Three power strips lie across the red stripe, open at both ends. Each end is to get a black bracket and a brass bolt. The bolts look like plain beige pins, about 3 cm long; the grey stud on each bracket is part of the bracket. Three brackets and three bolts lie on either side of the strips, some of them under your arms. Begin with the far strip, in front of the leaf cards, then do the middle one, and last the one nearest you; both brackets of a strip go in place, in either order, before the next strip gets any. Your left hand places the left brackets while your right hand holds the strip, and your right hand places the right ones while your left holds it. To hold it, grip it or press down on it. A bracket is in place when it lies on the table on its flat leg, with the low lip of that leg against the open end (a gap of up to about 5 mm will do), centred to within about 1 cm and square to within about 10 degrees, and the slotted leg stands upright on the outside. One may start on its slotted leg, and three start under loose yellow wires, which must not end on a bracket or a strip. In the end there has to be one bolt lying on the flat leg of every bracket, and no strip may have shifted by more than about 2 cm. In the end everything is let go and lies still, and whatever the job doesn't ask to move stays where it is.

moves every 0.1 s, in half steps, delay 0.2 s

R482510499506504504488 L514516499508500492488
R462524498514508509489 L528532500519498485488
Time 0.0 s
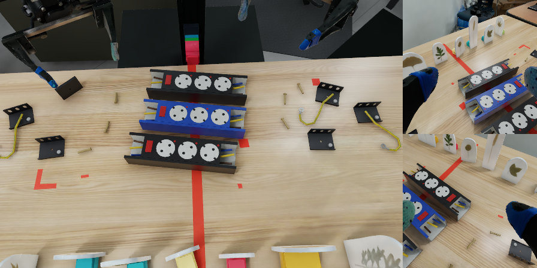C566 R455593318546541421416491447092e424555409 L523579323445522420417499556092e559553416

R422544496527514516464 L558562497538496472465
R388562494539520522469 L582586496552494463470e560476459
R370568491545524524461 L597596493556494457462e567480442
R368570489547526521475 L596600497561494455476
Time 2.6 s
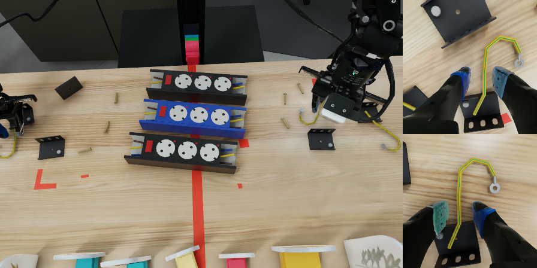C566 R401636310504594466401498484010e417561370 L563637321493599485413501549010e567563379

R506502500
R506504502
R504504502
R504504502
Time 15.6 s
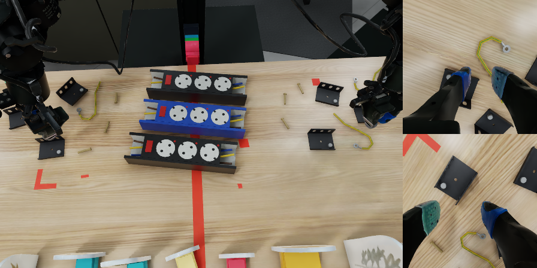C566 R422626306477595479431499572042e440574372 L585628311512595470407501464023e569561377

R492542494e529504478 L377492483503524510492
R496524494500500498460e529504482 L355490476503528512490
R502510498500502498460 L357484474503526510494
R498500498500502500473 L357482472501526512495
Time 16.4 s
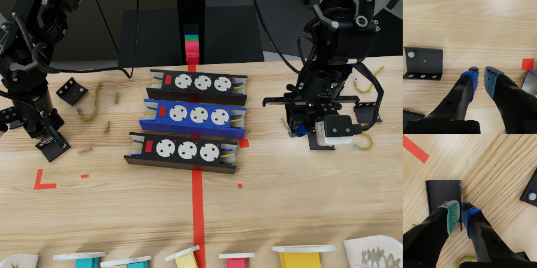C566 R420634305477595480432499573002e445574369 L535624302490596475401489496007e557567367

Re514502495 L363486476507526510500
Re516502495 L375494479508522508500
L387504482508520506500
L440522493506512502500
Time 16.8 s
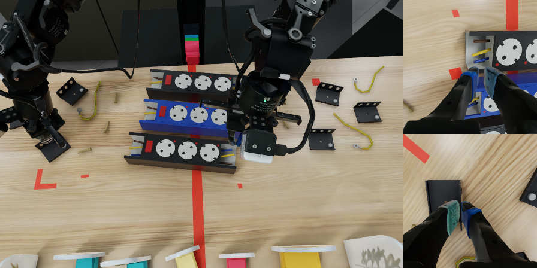C566 R420634305476595480432499573002e446574368 L504622297479596482403481515007e544568356

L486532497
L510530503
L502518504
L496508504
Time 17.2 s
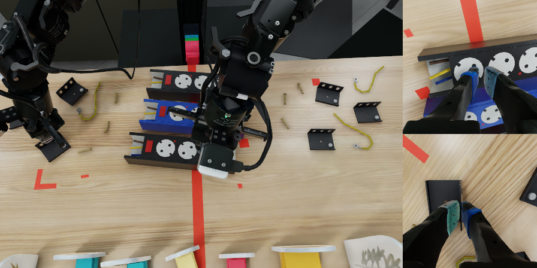C566 R420634305477595480432499573002e446574368 L500626296478596484404481518007e537567352

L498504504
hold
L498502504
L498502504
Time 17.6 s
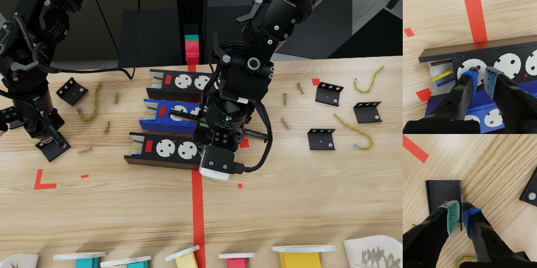C566 R420634305477595480432499573002e446574368 L500627296478596484404481518007e537567352

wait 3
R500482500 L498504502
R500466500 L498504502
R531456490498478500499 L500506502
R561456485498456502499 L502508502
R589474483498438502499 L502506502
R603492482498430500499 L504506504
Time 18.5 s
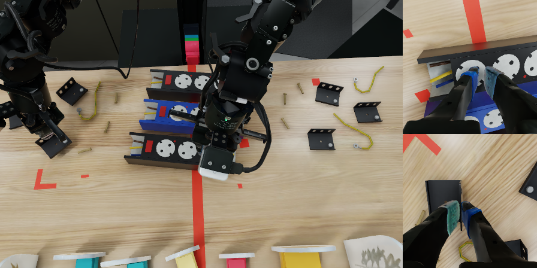C566 R426627305481596478422499563002e446575370 L499627296478596484404481519007e537567352

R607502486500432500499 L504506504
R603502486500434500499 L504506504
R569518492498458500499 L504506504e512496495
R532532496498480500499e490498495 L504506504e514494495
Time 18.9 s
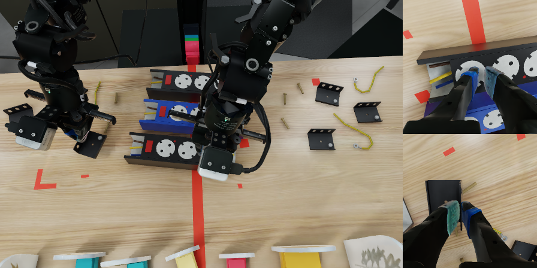C566 R447626303493596471402498519002e447575372 L499627295477596484404481519007e537567352

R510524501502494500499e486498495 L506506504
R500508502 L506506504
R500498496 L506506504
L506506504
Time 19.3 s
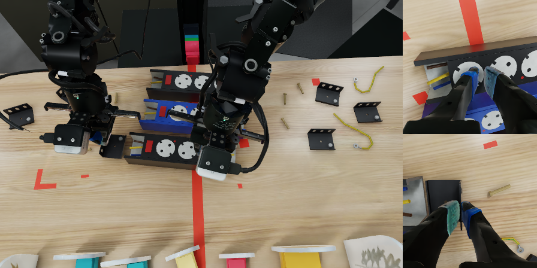C566 R451630303495595470401498510002e446575372 L499627295477596483404480519007e538567351

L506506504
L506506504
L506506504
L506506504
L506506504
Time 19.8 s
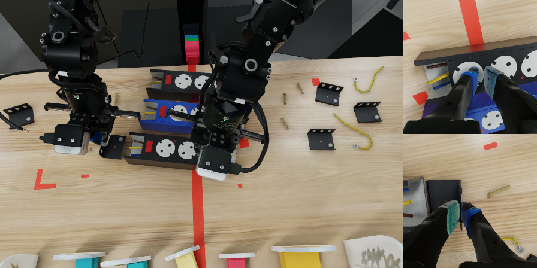C566 R451630302495595470401498510002e446575372 L499627295477596483404480519007e538567351

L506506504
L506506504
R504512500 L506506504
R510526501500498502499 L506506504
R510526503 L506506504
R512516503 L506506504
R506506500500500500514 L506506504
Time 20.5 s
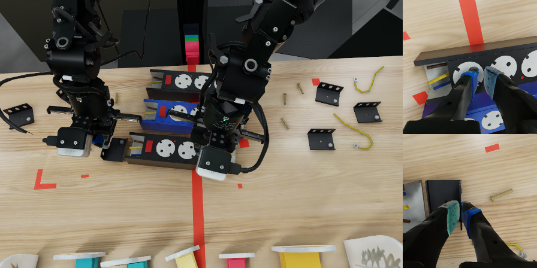C566 R452633302495595470400498509002e446575371 L499627295477596483404480519007e538567351

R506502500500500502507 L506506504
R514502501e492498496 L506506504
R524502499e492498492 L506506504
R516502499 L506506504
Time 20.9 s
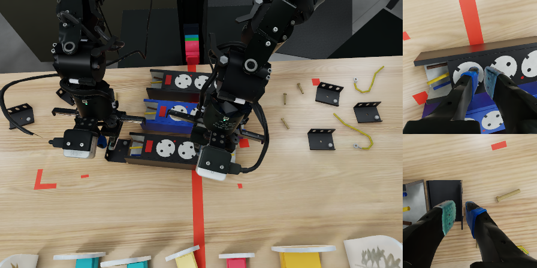C566 R454634302493595470401496510007e447575371 L499627295477596483404480519007e538566351

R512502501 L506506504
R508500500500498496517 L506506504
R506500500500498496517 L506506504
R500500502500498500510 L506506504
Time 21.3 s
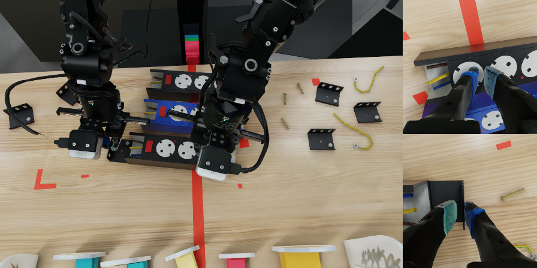C566 R455634302494595470401497510019e446575370 L499627295477596483404480519007e538566351

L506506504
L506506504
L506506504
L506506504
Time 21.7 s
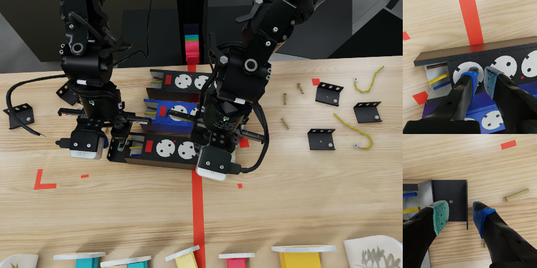C566 R455634302494595470401497510024e446575370 L499627295477596483404480519007e538567351

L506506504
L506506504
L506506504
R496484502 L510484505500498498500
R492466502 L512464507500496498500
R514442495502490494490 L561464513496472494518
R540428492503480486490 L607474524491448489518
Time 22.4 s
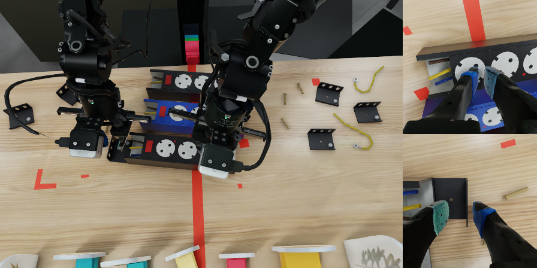C566 R455630303495596472400497508022e445574369 L502623297479596483403481514011e543567355

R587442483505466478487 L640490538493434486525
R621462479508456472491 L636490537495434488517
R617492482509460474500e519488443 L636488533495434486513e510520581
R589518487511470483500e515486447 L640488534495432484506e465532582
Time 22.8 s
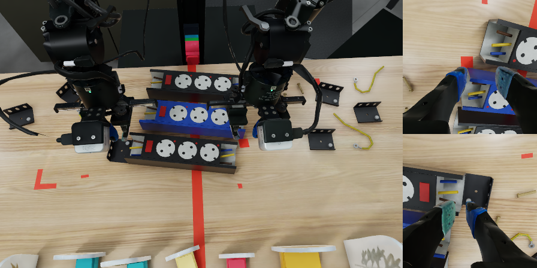C566 R470620301514596476401511487005e445573365 L525622305496597477404490475039e550570366

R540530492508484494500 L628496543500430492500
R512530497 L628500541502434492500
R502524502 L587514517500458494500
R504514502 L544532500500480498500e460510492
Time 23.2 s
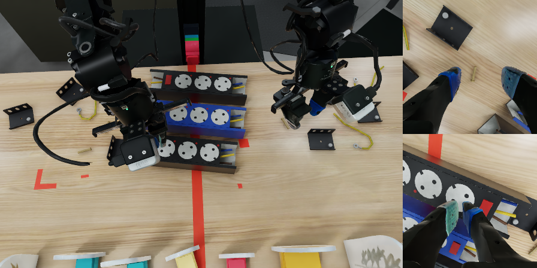C566 R480625300524596484405519475004e448572358 L556621312521596479428501431045e546574377

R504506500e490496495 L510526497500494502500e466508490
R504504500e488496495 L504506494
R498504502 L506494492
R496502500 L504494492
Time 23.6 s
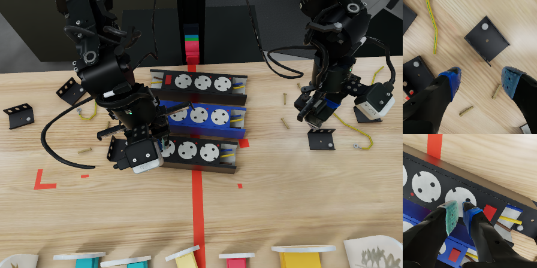C566 R482625300525596484406520473004e447572358 L559626313521596481431501427045e542575378

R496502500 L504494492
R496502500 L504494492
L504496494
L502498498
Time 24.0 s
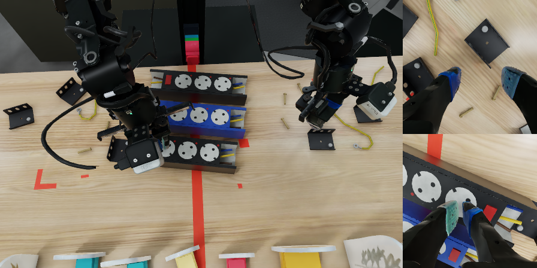C566 R482625300525596484406520474004e447571357 L559626313521596481431501427045e542575378

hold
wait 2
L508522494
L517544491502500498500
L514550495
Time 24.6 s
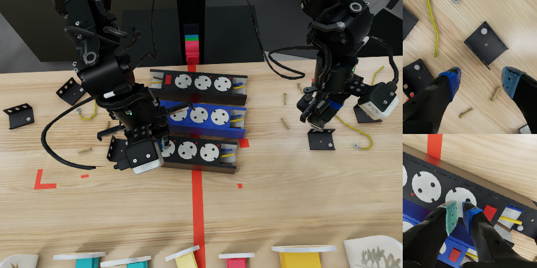C566 R482625300525596485406521474004e447571357 L561628311523595480431501427045e541575376

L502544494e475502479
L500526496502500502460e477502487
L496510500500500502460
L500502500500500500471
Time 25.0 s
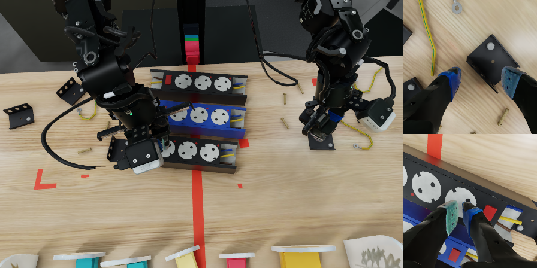C566 R482625300525596485406521474004e447571357 L562635310522596481431501427020e539575374

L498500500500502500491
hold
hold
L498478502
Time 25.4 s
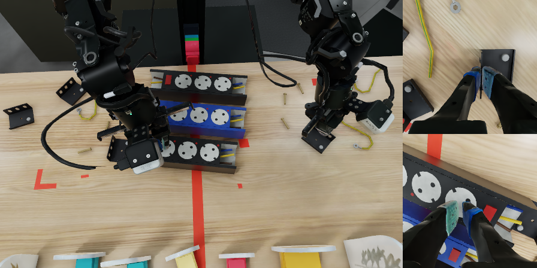C566 R482625300525596485406521474004e447571357 L563635310522596481431501427002e539575373

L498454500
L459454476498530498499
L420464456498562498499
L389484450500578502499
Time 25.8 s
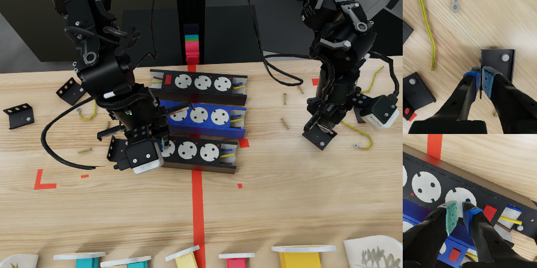C566 R482625300525596485406521474004e447571357 L558628308520596478422502438002e539575372

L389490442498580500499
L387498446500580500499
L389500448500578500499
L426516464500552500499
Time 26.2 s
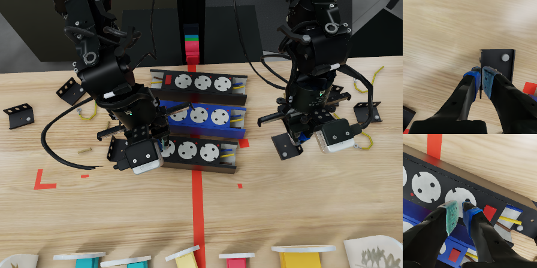C566 R482625300525596485406521474004e447571357 L538627298507596472401502484002e539574368

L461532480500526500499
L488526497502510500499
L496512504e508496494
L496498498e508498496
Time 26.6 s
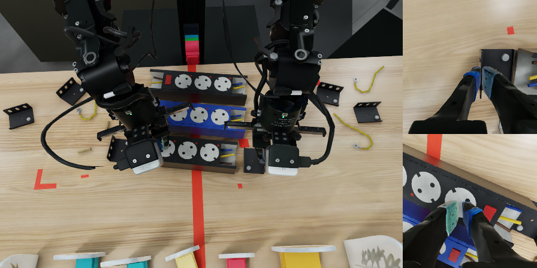C566 R482625300525596485406520474004e447571357 L528631293498596471400501509002e538572362

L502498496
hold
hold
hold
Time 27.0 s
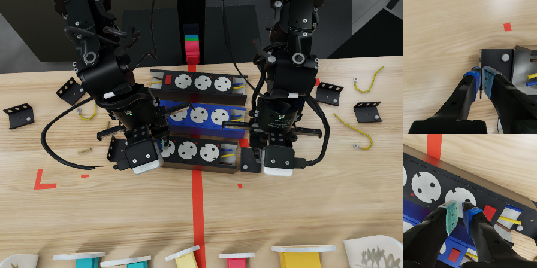C566 R482625300525596485406520474004e447571357 L527631293498596471400501510002e538572361

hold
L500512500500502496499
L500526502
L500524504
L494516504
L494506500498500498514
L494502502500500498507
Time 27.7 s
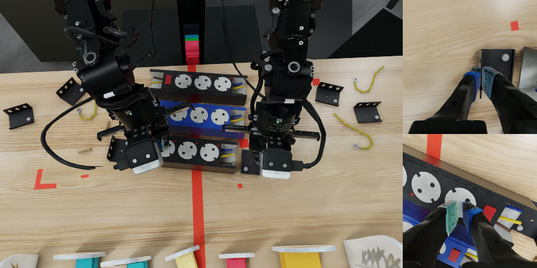C566 R482625300525596485406520474004e447571357 L527635293499596471401502510002e538572361

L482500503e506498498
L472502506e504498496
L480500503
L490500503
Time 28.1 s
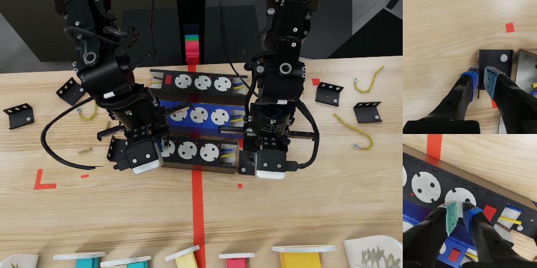C566 R482625300525596485406520474004e447571357 L524635293501596471401504510007e537572360

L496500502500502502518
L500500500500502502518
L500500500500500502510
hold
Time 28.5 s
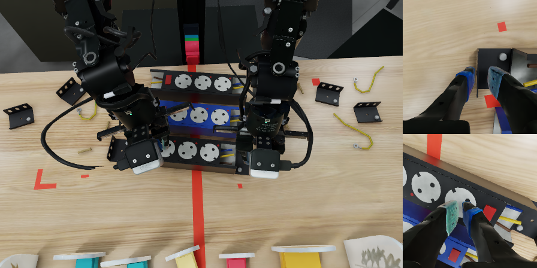C566 R482625300525596485406520474004e447571357 L524635293500596471401504510024e538572360

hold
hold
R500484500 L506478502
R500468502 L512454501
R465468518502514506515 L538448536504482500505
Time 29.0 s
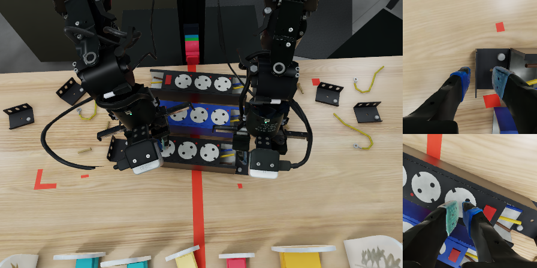C566 R481625300524596485405520475004e446571358 L524633293500596471401503511025e539572362

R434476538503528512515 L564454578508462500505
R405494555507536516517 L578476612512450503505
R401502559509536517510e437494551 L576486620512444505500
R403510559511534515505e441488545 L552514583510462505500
